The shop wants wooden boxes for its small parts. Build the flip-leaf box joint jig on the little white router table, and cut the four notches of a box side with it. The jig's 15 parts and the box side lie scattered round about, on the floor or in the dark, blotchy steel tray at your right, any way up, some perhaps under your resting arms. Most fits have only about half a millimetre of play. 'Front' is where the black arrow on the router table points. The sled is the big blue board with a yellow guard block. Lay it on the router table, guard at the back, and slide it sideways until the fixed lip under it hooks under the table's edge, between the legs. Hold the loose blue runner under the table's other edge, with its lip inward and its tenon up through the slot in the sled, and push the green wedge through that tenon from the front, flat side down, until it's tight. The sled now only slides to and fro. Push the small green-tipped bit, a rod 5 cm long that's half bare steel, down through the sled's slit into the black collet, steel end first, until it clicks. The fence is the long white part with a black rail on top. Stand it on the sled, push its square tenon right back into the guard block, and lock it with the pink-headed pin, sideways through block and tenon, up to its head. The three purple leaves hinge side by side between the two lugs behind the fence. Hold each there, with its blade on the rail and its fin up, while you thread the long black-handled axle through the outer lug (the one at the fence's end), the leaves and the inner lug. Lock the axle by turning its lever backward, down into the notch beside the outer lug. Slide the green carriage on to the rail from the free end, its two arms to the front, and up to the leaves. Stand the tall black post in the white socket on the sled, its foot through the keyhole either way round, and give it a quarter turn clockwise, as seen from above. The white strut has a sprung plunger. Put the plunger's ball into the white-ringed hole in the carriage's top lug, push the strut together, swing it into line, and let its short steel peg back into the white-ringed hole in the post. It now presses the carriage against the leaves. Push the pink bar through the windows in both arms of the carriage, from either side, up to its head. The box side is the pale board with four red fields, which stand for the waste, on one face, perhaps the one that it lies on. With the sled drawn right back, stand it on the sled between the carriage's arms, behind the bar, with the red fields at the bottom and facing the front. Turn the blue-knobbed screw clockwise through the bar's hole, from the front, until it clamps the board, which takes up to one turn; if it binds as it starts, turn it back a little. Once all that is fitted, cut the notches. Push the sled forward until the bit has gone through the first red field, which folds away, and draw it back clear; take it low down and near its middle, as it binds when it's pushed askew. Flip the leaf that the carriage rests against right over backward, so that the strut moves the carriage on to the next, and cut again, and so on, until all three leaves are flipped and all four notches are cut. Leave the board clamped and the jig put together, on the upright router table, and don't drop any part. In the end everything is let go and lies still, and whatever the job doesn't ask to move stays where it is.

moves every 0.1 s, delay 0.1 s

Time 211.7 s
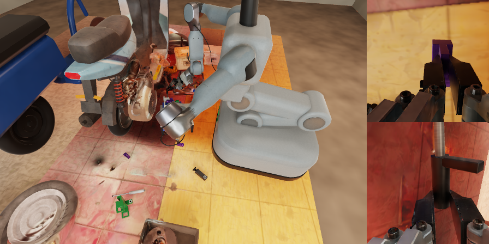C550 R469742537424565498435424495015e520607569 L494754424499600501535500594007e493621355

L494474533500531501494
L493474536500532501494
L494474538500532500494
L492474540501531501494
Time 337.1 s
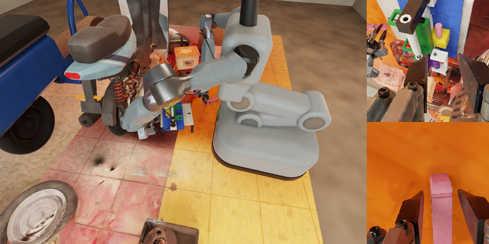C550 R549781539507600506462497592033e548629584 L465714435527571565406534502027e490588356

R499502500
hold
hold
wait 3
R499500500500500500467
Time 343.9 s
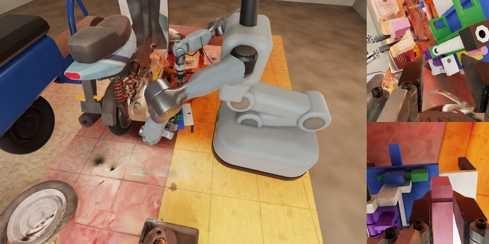C550 R497726520501599490600500508018e566642584 L486718449526544586478589461033e489601356

R506500462495500499490 L517492488497483475500e509493489
R505502464496500499490 L517491489497483476500e509492489
R505504464496500499490 L518492487497483475500
R507505464496500499490 L518491488497482475500
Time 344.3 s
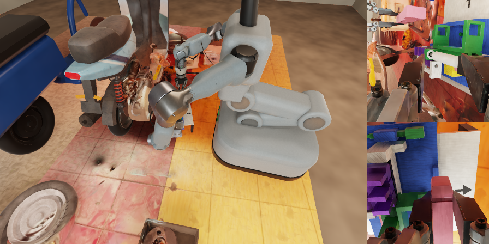C550 R499726505502599483600500508018e563649579 L493715444519540590522587456033e493599351

R506506464496500500490 L517492490497482475500
R505507464495500500490e498521482 L518491492498483475500e508490492
R505508465493500499490e503523482 L517493492498483475500e504489497
R505508466491500498490 L517495492497483475500
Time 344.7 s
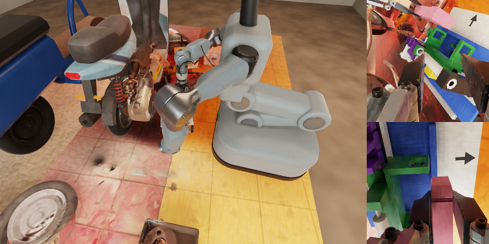C550 R501728489502597475600500508018e562655574 L498712440509539592563569465033e498595346

R502505482495501499490 L516495495497483475500
R500503496 L515495497497483475500
R498501502e505506495 L513497499497483476500
R499501502e505507495 L512498501497483476500
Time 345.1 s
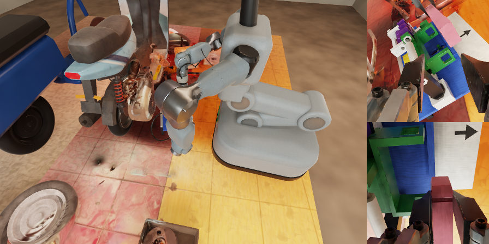C550 R501729485502596471600500508018e563659571 L503711438499542591590539483033e497591347

L510500504497483475500
L509502506498483475500e499497502
L507504510498487480500e507503492
L501503513499490486500
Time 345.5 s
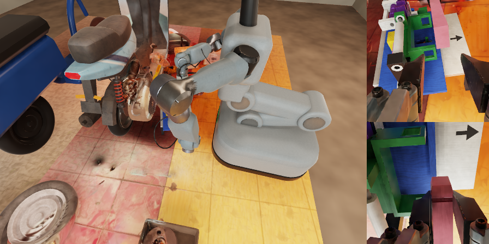C550 R501729485502596471600500508018e564660570 L505712440492548587600506506033e495590350

L499504516500496494500
L502507515e509515489
L500505509e513512485
L497500502
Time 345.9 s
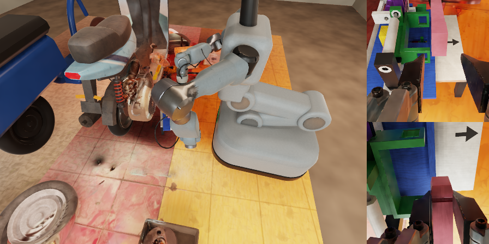C550 R501730485503596471600500507018e564660570 L505714445492549587600500509033e496593348

hold
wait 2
L499505508
L499508515499501499500
L499507517e502513498
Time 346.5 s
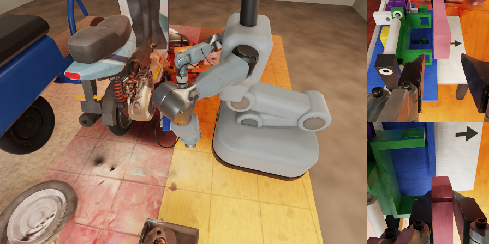C550 R501730485503596471600500507018e564660570 L505716448493549587600500509033e497596347

L499506514e509514491
L498505510
L499504509
L499505507
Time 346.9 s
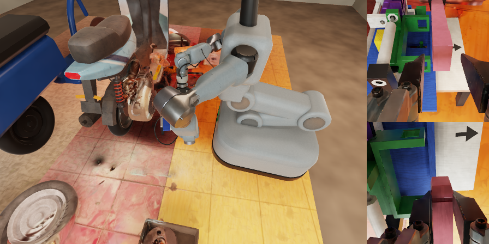C550 R501730485503596471600500507018e564660570 L505718453494549587600499508033e497600347

L499504505e505508496
L499504505e506508494
L498503505
L499503506
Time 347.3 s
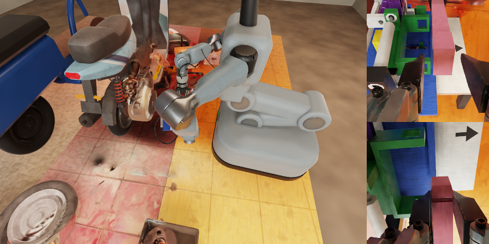C550 R501730485503596471600500507018e564660570 L505719455494549587600499508033e497602347

L499502504
L500501502
hold
hold
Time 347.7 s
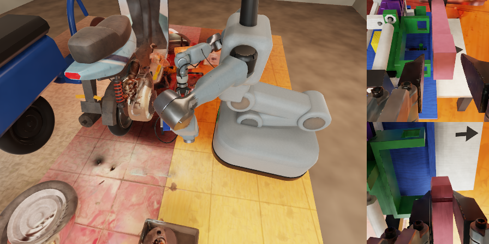C550 R501730485503596471600500507018e564660570 L505720456493550587600499508033e496603348

hold
L499500500500500499467
L500500500500500499467
L499500500500500500477
L499500500500500500483
